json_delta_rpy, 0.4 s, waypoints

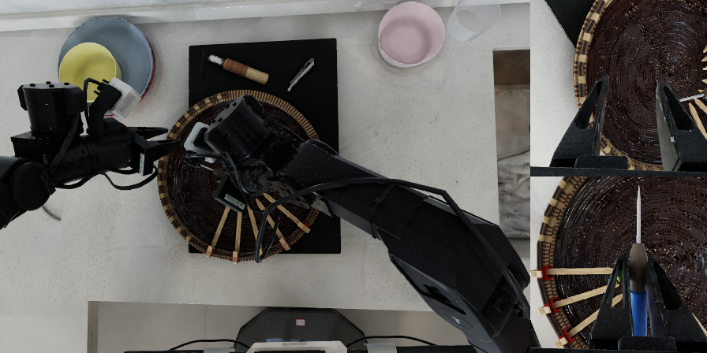R 340 97 115, 5 58 -81, 85 -45 -27, 13. L 407 188 134, 28 -54 -80, -54 -77 33, 35. Camera 297 -26 706, 6 9 -99, -6 -99 -10

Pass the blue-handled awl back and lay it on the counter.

{"right": {"position": {"x": 2.6, "y": -24.9, "z": 25.5}, "rotation": {"roll": 11.0, "pitch": 14.1, "yaw": -6.4}, "grip": 0.00}, "left": {"position": {"x": -43.8, "y": 0.8, "z": 27.8}, "rotation": {"roll": -13.4, "pitch": 9.8, "yaw": 12.1}, "grip": 0.36}}
